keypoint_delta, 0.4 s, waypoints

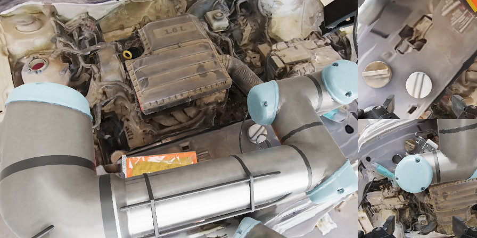R 269 259 320, -1 87 50, -100 2 -6, 87. L 264 637 362, -9 96 26, -85 -20 48, 87. Camera 761, 0 86 52, 100 0 0

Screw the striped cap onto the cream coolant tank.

R500500500 L499543508504500500496498505
